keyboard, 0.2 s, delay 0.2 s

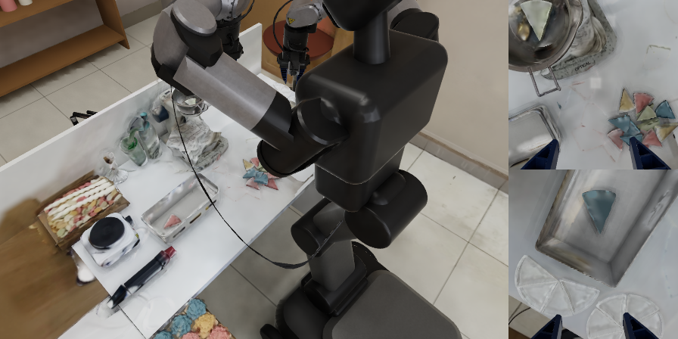R 149 846 1156, 0 100 0, -100 0 8, 39. L -103 615 872, -13 97 20, 89 3 45, 44. Camera 1011, 0 77 63, 100 0 0

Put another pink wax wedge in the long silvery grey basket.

R> x1 L> d5 f35 w3 k3 e7 j1
